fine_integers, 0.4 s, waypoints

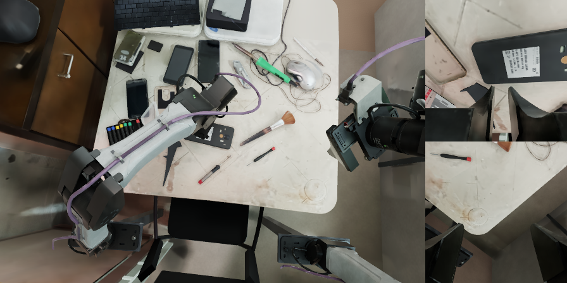R 288 -290 250, 34 30 -89, 69 -72 2, 87. L 333 64 56, 23 7 -97, -39 -91 -15, 18. Camera 157 -6 766, 20 2 -98, 7 -100 -1
28803,-28984,24976,-27001,-10940,-6624,8700,33296,6447,5578,-29479,6228,-3187,1776

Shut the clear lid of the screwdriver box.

29586,-26950,22930,-25249,-13312,-6310,8700,35130,12831,8060,-28754,3703,-3137,1800
